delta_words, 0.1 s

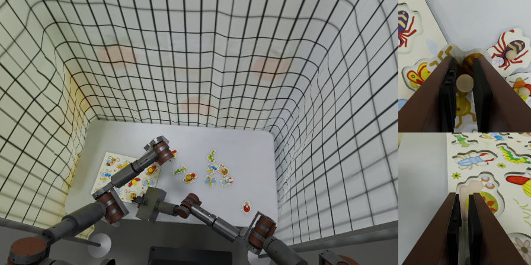R -288 1281 283, -82 50 28, 33 0 94, 6. L -213 1238 488, -19 97 16, 63 -1 78, 12. Camera 1311, 1 89 45, 100 -1 0

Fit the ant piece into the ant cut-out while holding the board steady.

R right 0 tipaway 0 close 2 L left 38 down 2 near 7 ccw 18 close 12
